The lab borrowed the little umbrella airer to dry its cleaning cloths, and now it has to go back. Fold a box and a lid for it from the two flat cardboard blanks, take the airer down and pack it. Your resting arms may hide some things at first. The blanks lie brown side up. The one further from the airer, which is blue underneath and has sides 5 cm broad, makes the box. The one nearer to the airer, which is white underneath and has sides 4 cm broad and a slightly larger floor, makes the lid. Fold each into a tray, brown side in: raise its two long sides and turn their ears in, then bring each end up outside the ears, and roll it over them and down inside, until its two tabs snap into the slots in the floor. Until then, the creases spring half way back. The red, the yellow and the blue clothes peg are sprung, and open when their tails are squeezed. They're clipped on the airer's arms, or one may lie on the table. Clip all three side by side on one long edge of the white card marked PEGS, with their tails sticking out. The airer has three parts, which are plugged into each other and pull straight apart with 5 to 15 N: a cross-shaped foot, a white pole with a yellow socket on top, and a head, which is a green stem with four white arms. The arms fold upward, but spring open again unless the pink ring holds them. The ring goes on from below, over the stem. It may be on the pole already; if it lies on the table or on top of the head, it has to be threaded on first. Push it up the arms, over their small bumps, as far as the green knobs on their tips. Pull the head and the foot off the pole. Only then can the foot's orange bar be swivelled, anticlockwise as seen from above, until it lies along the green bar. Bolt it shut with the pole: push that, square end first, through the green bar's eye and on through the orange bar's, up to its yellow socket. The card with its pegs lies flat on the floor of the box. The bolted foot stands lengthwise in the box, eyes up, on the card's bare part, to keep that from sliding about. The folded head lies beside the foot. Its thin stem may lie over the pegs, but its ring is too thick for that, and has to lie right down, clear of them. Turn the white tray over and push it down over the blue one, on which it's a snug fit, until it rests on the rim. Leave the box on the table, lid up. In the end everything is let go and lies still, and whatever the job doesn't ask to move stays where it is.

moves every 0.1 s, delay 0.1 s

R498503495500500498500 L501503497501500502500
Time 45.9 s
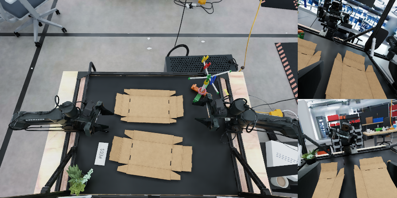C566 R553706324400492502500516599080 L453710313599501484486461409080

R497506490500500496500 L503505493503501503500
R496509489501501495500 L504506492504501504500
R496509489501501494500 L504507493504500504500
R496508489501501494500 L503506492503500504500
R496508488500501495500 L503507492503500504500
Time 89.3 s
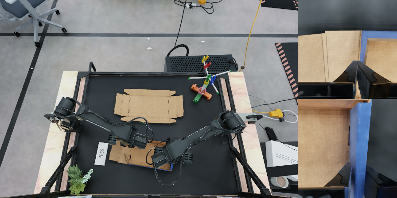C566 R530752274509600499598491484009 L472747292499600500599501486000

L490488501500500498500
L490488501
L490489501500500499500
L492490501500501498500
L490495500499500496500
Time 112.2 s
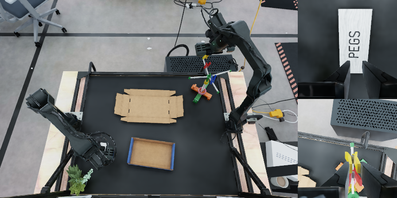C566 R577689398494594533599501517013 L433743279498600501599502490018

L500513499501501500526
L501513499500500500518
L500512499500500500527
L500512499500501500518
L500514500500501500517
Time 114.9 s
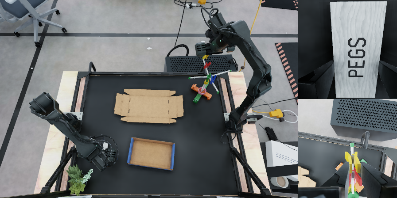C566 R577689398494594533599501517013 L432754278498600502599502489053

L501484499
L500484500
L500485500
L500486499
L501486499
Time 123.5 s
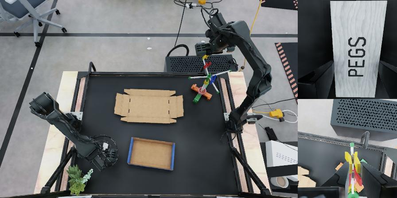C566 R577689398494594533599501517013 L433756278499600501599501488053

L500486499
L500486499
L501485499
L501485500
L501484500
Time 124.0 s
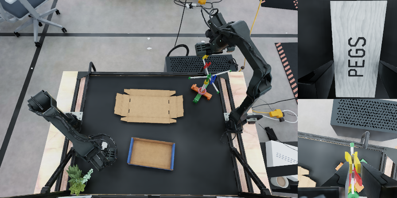C566 R577689398494594533599501517013 L433749278499600501599501488053

L500484500
L500484499
L500490500
L500490500
L500487500
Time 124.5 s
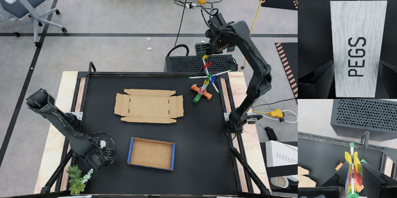C566 R577689398494594533599501517013 L432743278499600501599501488053

L500484499
L499485500
L500485500
L500484500
L501486500
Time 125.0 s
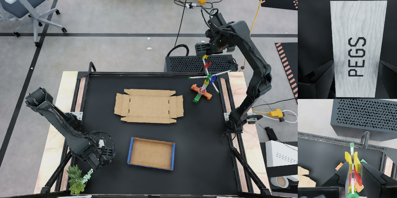C566 R577689398494594533599501517013 L433736278499600501599501488053

L500486500
L500485499
L500484500
L501484500
L500485500
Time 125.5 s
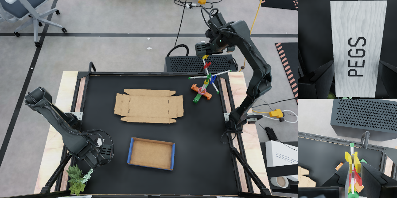C566 R577689398494594533599501517013 L433728278499600501599501488053

L500485499
L500486499
L500492500
L500497500
hold
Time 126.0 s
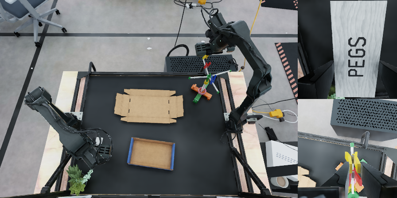C566 R577689398494594533599501517013 L432723278499600501599501488053

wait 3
L502500499
L508502498498500498490
L517505496496499496490
L526507494495499495490
L533508493494499493490
L540509494492499491490
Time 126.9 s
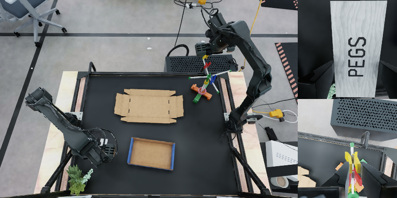C566 R577689398494594533599501517013 L440725277505600496599495490053

L548509497492498489490
L554509501492498487490
L558508506493498485490
L562506512493498484490
L564504518495497482490
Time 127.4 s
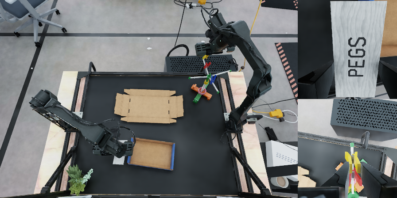C566 R577689398494594533599501517013 L466729277526595483596472495053

L564502525496496481490
L561501531498496480490
L559498538500496480490
L554496543502496480490
L549494547503496481490
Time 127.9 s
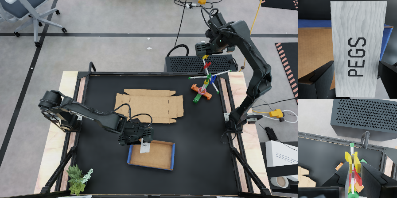C566 R577689398494594533599501517013 L497730292557580481582442503053

L543494549504496482490
L536494548505496483490
L529492547506495484490
L523493543506495487490
L517493538506496489490
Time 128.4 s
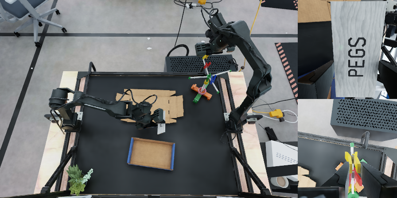C566 R577689398494594533599501517013 L516727316579560492561421503053

L513494532506497491490
L508496524504497493490
L504498513502499496490
L501500505
hold
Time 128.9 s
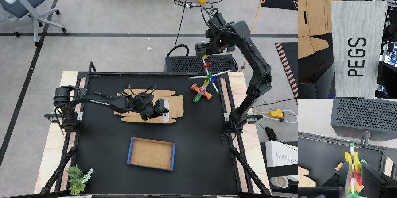C566 R577689398494594533599501517013 L521724328586550500550414500053

hold
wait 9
R497501498
R487503494500501503500
R473506487500501507500
R462509478499501510500
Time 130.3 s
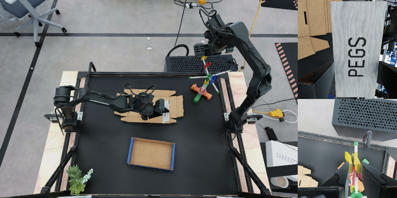C566 R574690397492594534599503516013 L521725328586551499551414500053

R454511470498501512500
R450513462496502514500
R448515453494502515500
R450516446493502515500
R455516442491502515500
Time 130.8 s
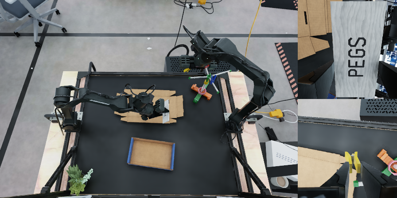C566 R551697378473592529596524512013 L521725328586551499551414500053

R462516440490501514500
R469516441489501512500
R476515445489501510500
R483512453490501508500
R490509464492500506500
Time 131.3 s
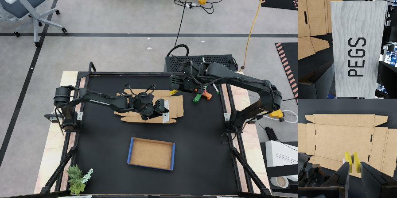C566 R534705350455588516589545503013 L521725328586551499551414500053

R495505478495500503500
R498503491
R499501498
hold
hold
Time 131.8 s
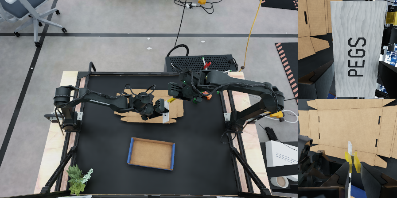C566 R532706342452587511588548500013 L521725328586551499551414500053

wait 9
R495508503
R491515506
R492513505
R496505502
hold
R500500499500499501519
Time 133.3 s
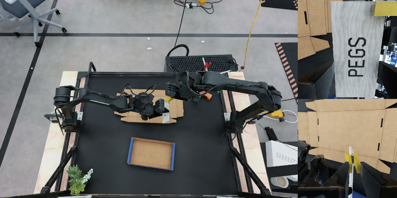C566 R529711344452587512588548500013 L521725328586551499551414500053

R500500499500499501519
R501500500500500500511
hold
hold
hold
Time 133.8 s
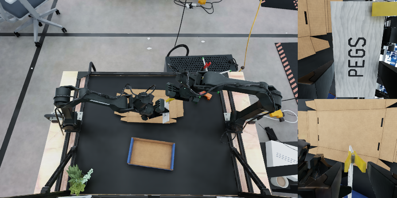C566 R530711343452587511587548501031 L521725328586551499551414500053

R504493500
R509486500
R510482500500500500510
R510483500500500500510
R506490499500500500507
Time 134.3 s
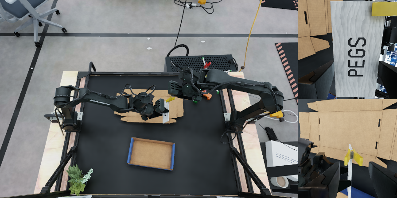C566 R532705344452587511588548501037 L521725328586551499551414500053

R502497500
hold
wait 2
R502499504501500499500
R507496517504500498500
R515493531507500495500
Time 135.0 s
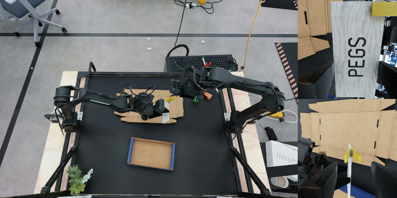C566 R534703345452587512588548501041 L521725328586551499551414500053

R524490544510499491500
R533487553512499488500
R543486556512499486500
R551486555510499485500
R556485550508498483500
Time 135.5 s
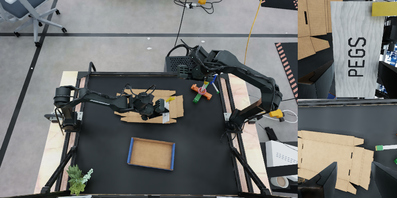C566 R550698368468591526595531510041 L521725328586551499551414500053

R558485542506497483500
R555487533504497484500
R549489524503498487500
R538491516501498490500
R524495509500499494500
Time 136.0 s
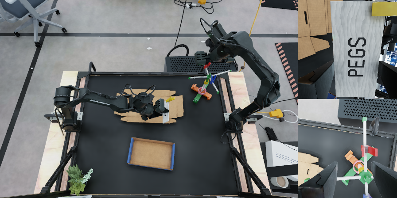C566 R576691386489594532599506516041 L521725328586551499551414500053

R509498503
hold
hold
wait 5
R500511503495499498500
R500522505490498495500
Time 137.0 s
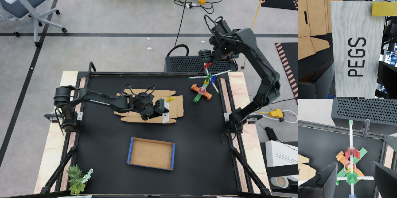C566 R580690388493595531599502517041 L521725328586551499551414500053

R499531507491498495500
R498533507495498498500
R499521504
R500507501
hold
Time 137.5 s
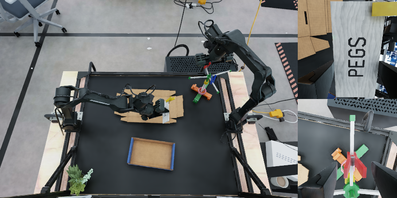C566 R580702390496598521598500519041 L521725328586551499551414500053

hold
hold
hold
R500500500500500499470
R500500500500500500470
R500500500500500500481
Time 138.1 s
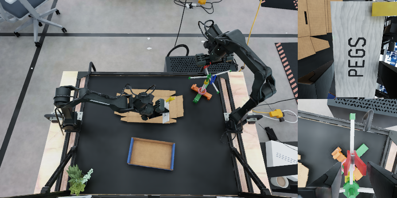C566 R580702390496598521598499519031 L521725328586551499551414500053

hold
hold
hold
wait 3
R500491498
R501482496
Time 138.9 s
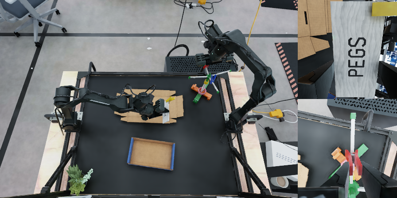C566 R580702390496598521598499519014 L521725328586551499551414500053

R500466497507500504500
R500456499514500508500
R499450500518500510500
R500450500518501510500
R500470499511500506500
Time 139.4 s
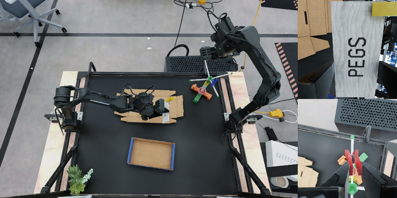C566 R580686389488593535598505520014 L521725328586551499551414500053

R500490499504500502500
hold
hold
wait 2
R497501499500500501500
R488503494499500503500
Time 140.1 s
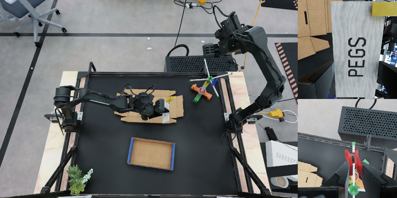C566 R579678389484588544598508520014 L521725328586551499551414500053

R476506487497500507500
R465509479494500510500
R458512472492500512500
R454514464490500513500
R453516456488500513500
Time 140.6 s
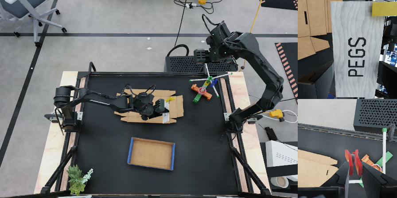C566 R567682382474589538596520519014 L521725328586551499551414500053

R455517450487500513500
R459517445485500511500
R464516443485500510500
R471516444485500507500
R478514448486500506500
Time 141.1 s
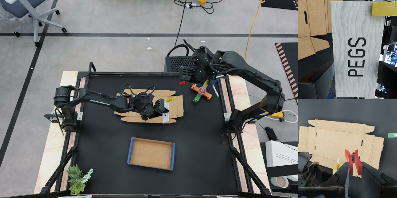C566 R544692354456588517590543509014 L521725328586551499551414500053

R485512456487500504500
R490509466490500502500
R494505480494500501500
R498502492
hold
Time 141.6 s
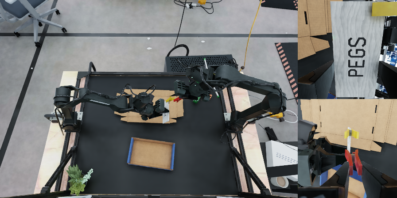C566 R538696337452588503588548501014 L521725328586551499551414500053

hold
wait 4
R493512500
R485525501
R485527501
R485525502
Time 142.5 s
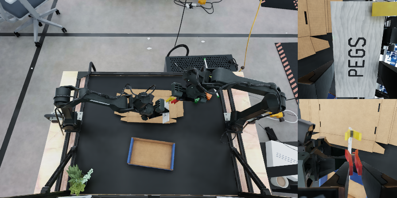C566 R534702336452587502587548501013 L521725328586551499551414500053

R485524503
R486524503
R491517502
R496508501
R500502501
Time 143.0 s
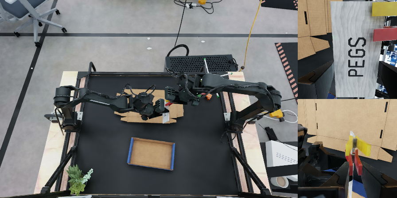C566 R529712337452587502587548501013 L521725328586551499551414500053

R500500500500500500518
R500501500500500500518
R500501500500500500512
hold
hold
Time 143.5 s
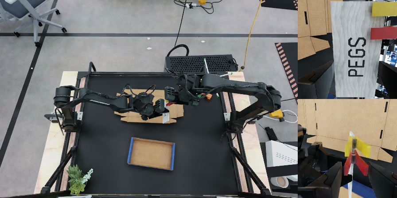C566 R528713337452588502588548501031 L521725328586551499551414500053

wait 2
R505492500
R509485500
R510482500500500500510
R509484500500500500510
R505490500500500501506
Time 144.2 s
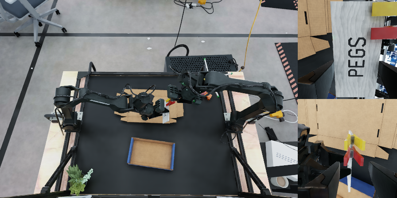C566 R532707338452588502588548501037 L521725328586551499551414500053

R501496500
hold
hold
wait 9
R504499504502500499500
R512497516505501497500
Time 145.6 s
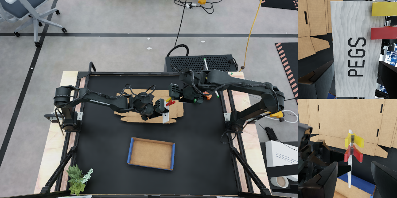C566 R532706338451587502587549501040 L521725328586551499551414500053

R524493532510501495500
R538488543513501492500
R550485548515501489500
R561484547515502485500
R567484541514501483500
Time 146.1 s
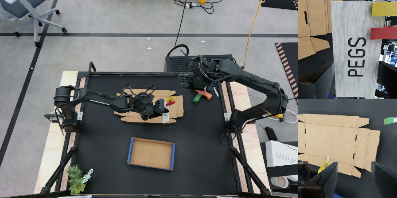C566 R550701355463591519593536508040 L521725328586551499551414500053

R570483533512500482500
R567485524509500483500
R559486515507500484500
R546489507504500488500
R528493503502500492500
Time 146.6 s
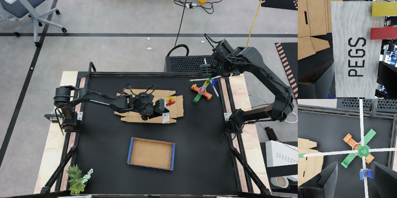C566 R581693368489593534599507513040 L521725328586551499551414500053

R511497501501500497500
R502499500
hold
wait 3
R497509496496497498500
R494518493492494495500
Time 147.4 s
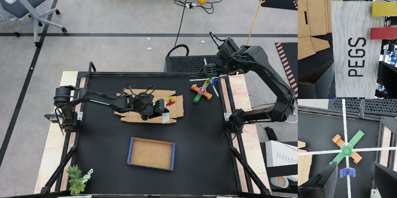C566 R586692369493594534599502513040 L521725328586551499551414500053

R496527492493495495500
R498528493496497497500
R499521495
R500509498
hold
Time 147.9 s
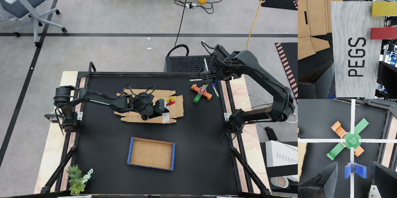C566 R584703365496596526598499520040 L521725328586551499551414500053

hold
hold
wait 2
R500500500499500500471
R500500500499500500471
R500500500500500500481
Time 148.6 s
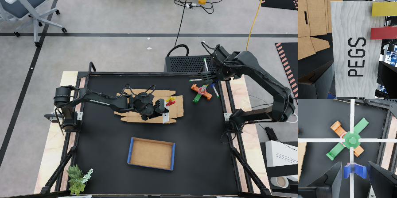C566 R585703365496596526598499519023 L521725328586551499551414500053

hold
hold
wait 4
R499490502
R499481504
R499476505504500503500
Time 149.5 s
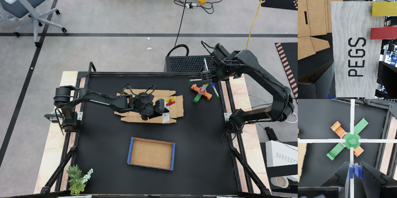C566 R584701366497597526598498519013 L521725328586551499551414500053

R499477506507500505500
R499487504505500504500
R500494501
hold
hold
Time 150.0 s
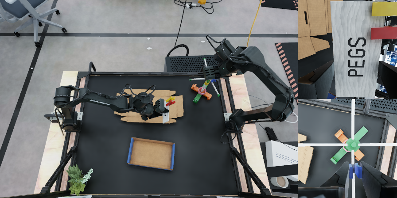C566 R584694367492595531598502519013 L521725328586551499551414500053

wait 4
R498500501
R493501499501501501500
R485502498502502502500
R478503497503503503500
R472503495504504504500
R467504491505505506500
R463504487505505508500
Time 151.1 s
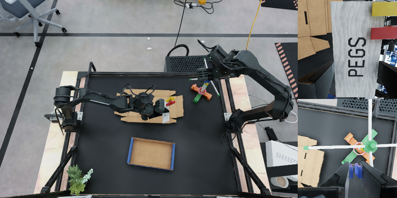C566 R574695365489592537599505515013 L521725328586551499551414500053

R460504482505505510500
R459503477504505511500
R459503473503506512500
R460503468502505513500
R463502465502504514500
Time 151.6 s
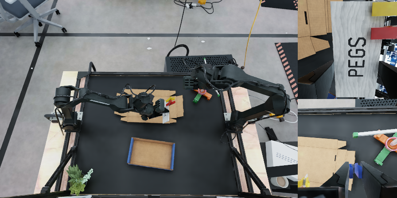C566 R554697354477586546597522507013 L521725328586551499551414500053

R467502464501504514500
R472502464500503514500
R477501467499503512500
R482501471498502510500
R487500478498501508500
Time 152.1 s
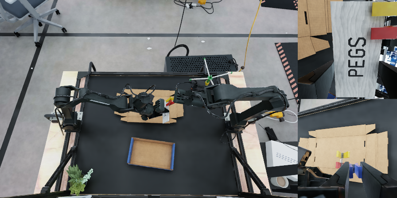C566 R539698337461578549590543502013 L521725328586551499551414500053

R493501487499501505500
R497501495
hold
hold
hold
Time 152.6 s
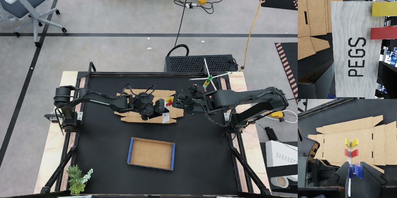C566 R537698332457576548587549501013 L521725328586551499551414500053

hold
R492513501
R484525502
R487522501
R488520501
R487520502
R487522503
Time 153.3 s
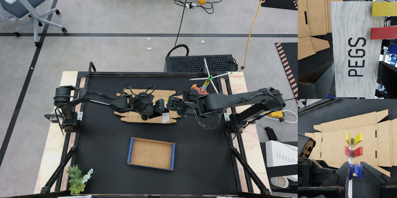C566 R531708333457576549587549501013 L521725328586551499551414500053

R493513502
R498504501
hold
R500500500500500500518
R500501499500500500518
